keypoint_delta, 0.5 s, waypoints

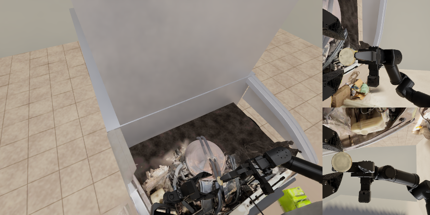R 301 845 201, -96 0 -30, -1 -100 0, 41. L 266 839 190, 93 18 33, 33 1 -94, 59. Camera 1758, 0 78 62, 100 0 0

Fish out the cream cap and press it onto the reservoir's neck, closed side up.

R500500500500484501500515501 L524506503501500498496501506
